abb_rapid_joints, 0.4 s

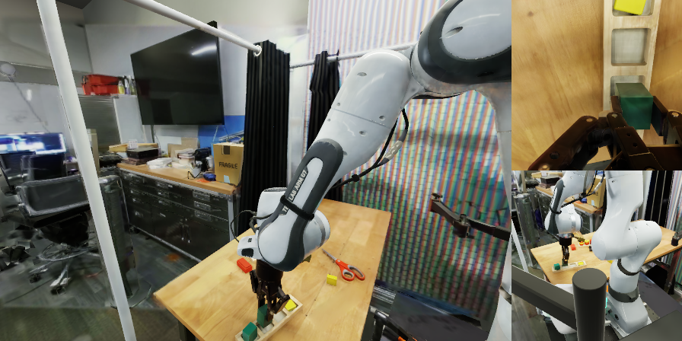R joints 1 15 13 -145 11 161 -82, 445 124 57, 1 12 -99, -99 11 1, 29. Camera 134 461 563, 69 -68 -23, -70 -71 -1
MoveAbsJ [0.5,15.3,13.2,-145.4,11.3,161.3,-81.9], vmax, fine, tool0;
g_MoveTo 28.8;

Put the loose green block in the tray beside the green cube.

MoveAbsJ [0.8,17.0,12.9,-145.1,11.1,162.8,-81.8], vmax, fine, tool0;
g_MoveTo 0.0;
